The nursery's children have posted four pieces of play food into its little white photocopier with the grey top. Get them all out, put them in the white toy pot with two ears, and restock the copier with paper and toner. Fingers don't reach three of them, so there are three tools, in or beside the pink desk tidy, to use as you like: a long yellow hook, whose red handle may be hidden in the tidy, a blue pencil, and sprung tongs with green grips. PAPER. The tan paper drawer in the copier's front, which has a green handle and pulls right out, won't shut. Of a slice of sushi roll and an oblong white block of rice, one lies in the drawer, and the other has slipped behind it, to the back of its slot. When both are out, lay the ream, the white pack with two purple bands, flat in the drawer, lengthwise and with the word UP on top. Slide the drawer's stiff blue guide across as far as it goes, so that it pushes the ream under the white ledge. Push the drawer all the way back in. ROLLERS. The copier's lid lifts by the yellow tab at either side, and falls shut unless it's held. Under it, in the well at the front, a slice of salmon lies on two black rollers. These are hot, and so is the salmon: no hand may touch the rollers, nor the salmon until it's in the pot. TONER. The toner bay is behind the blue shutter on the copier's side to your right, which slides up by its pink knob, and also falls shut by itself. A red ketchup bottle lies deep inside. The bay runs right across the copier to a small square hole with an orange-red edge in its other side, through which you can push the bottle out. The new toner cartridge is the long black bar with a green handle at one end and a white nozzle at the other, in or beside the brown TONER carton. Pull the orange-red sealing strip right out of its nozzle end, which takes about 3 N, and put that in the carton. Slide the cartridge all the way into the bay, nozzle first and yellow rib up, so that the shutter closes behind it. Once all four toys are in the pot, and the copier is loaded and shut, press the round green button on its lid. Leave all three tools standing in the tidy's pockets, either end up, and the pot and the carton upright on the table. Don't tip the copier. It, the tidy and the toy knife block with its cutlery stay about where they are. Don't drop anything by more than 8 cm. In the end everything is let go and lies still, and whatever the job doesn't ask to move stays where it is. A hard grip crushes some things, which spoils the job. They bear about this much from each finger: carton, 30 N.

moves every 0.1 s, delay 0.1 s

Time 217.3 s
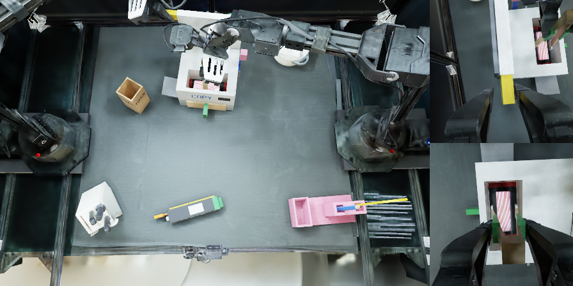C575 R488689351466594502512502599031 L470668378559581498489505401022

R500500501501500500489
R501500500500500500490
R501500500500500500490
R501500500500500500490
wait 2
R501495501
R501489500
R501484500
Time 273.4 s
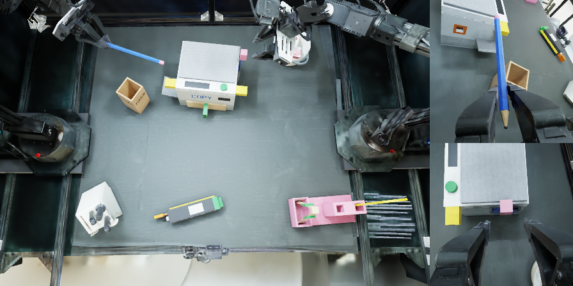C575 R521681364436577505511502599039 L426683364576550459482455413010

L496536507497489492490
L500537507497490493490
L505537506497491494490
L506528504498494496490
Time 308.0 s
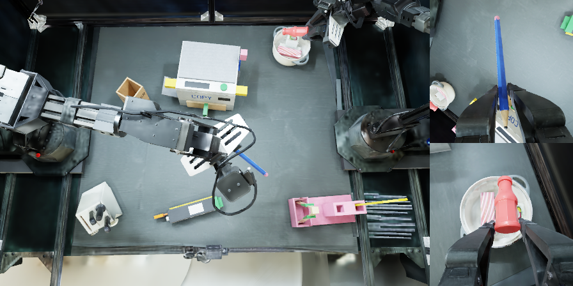C575 R562703392437576516525501597027 L507669291542591508425539447010

R501517496
R501517495
R501516495
R501517496
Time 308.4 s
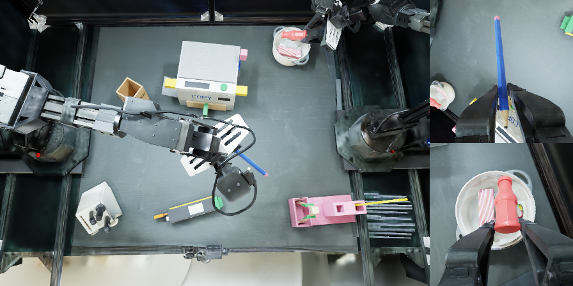C575 R562707392437576516525501597027 L507669291542591508425539447010

R501513495
R501509494
R501505495498499500514
R501505494498499500512
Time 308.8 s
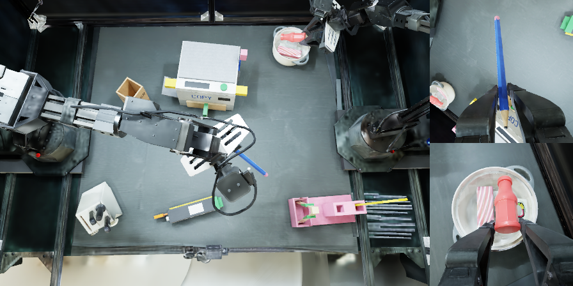C575 R562710392437576516525501597028 L507669291542591508425539447010

R501504495499499500509
R501503496
R501503497
R501502498
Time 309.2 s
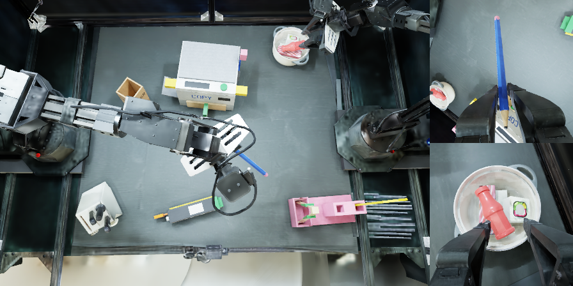C575 R562710391437576515524501597038 L507669291542591508425539447010

R500494497
R500485499
R501478501
R500474503
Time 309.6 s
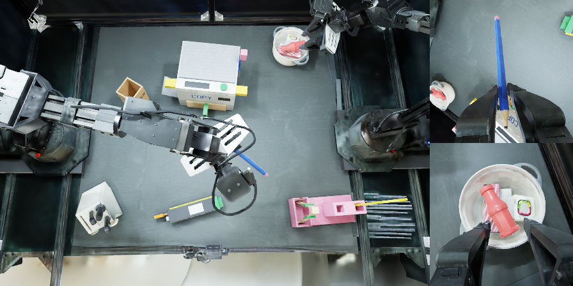C575 R563709390437577513524504597038 L507669291542591508425539447010

R492476492498495500500
R484478481494489501500
R484484481494489502500
R481484477493487502500
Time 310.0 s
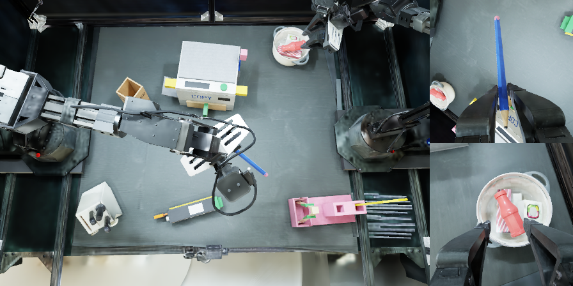C575 R560704385436577504518510598038 L507669291542591508425539447010

R479484474492486502500
R481485478493488502500
R480486476493487502500
R478485473491486502500
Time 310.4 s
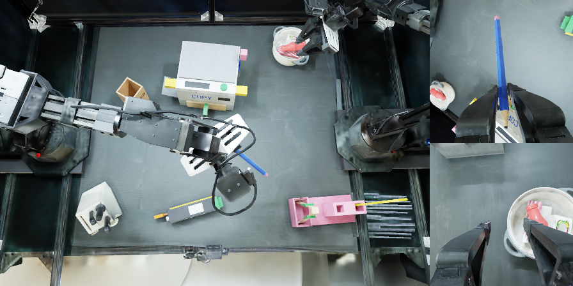C575 R554700375435575486503521598038 L507669291542591508425539447010

R481488477493488502500
R481489475492487502500
R479487473491486502500
R481488477492488502500
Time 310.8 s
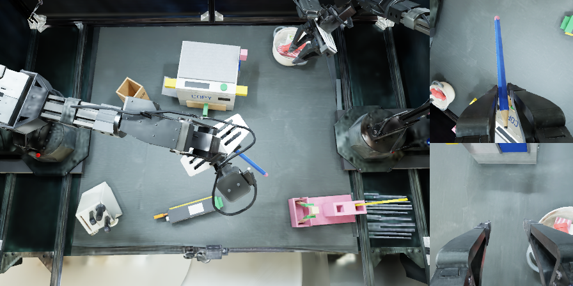C575 R549696366437571468488531594038 L507669291542591508425539447010

R481488475492487502500
R479487472490486503500
R481488477492488502500
R480488475492488502500
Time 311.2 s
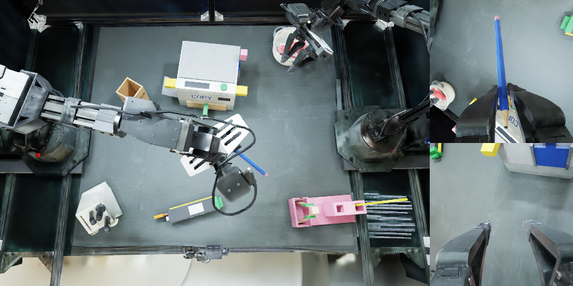C575 R543693355443565451473542587038 L507669291542591508425539447010

R478486473491487503500
R481488476492488503500
R480487475491487503500
R478486472490487503500
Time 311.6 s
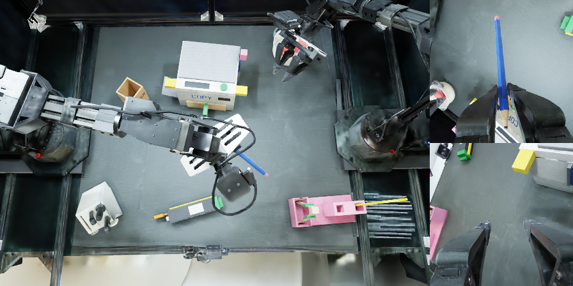C575 R537690346450558436460550577038 L507669291542591508425539447010

R481487475492488503500
R480487473491487503496
R478486471490486503500
R481488476492488502500
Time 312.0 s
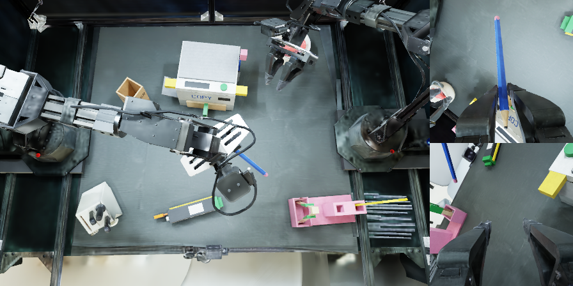C575 R531686336459548423448558563036 L507669291542591508425539447010

R481486473492488503500
R479485471490487503500
R482487475492488503500
R481486473492487503500
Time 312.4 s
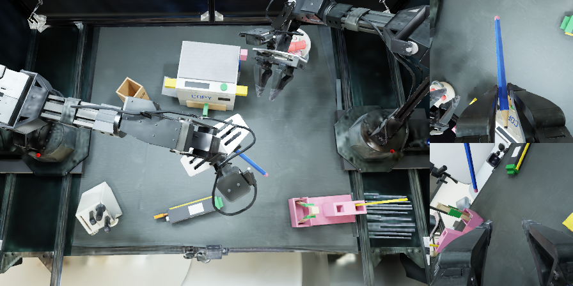C575 R526683326471538412439563547035 L507669291542591508425539447010

R479485471490486504500
R482487474491488503500
R482487473492488503500
R483486475492488503500
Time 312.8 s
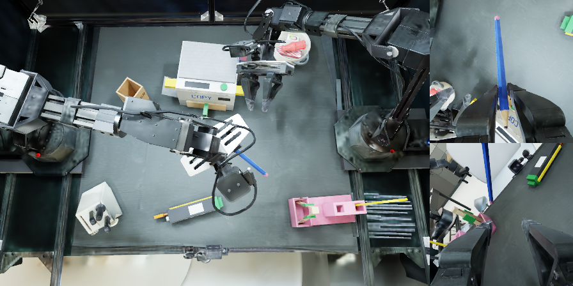C575 R520680317484527405432567530035 L507669291542591508425539447010

R483486474492488503500
R489489482495492503500
R490490486496494503500
R491491488496494503500
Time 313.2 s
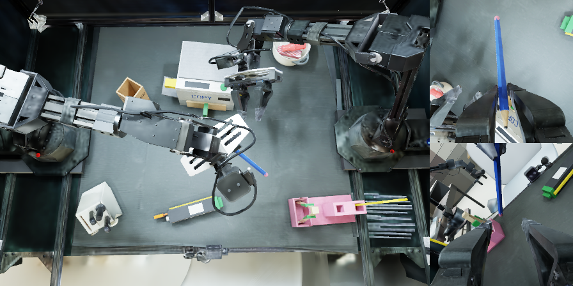C575 R516677309495518402428568516035 L507669291542591508425539447010

R491491487496494502500
R492491487497494502500
R493491489498495503500
R494491491498496503500
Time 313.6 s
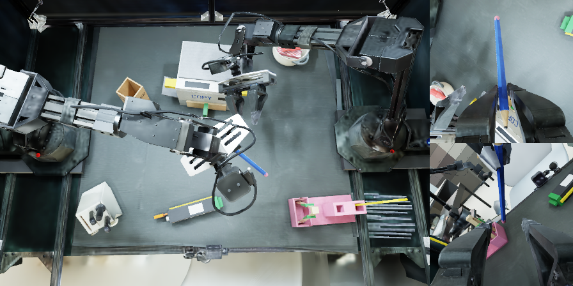C575 R514675305501513401427568509035 L507669291542591508425539447010

R495492492498497502500
R496493493499497502500
R496493493499497502500
R496492492499497503500
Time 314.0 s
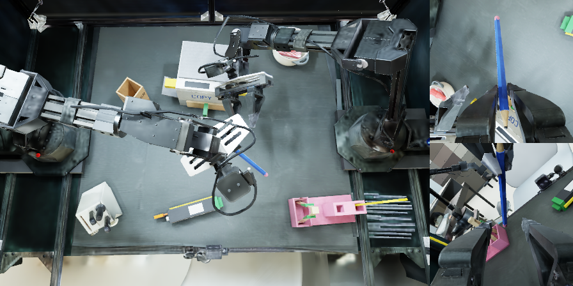C575 R513675303503511401427568505035 L507669291542591508425539447010

R496493494499497502500
R497494496
R498494497
R498494497
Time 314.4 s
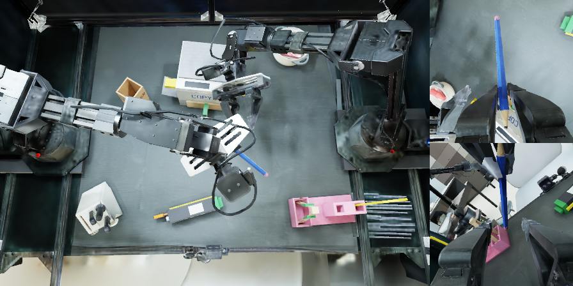C575 R512674302506509401427568502035 L507669291542591508425539447010

R499494498
R499494498
R499495498
R500496498
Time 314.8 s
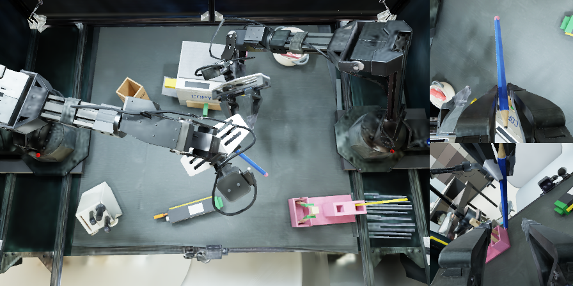C575 R512674302506509401426568502035 L507669291542591508425539447010

R500498499
R500497500
R500497500
R500498500
R501498499
R500498500
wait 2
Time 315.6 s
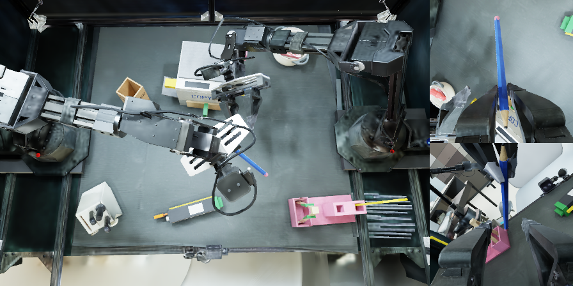C575 R512673302506510401426567502035 L507669291542591508425539447010

hold
R501502486
R500503475501501501500
R501503473
R501504476
R501505480
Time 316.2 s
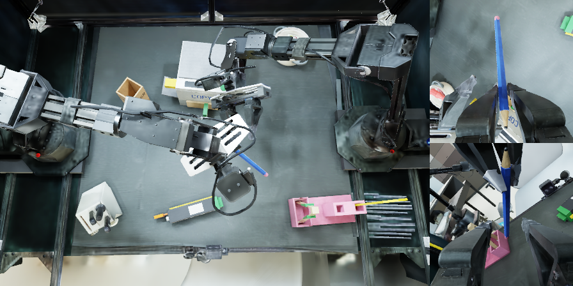C575 R512673295506511401425566503035 L507669291542591508425539447010

R501505484
R502504486
R501504488
R502504489
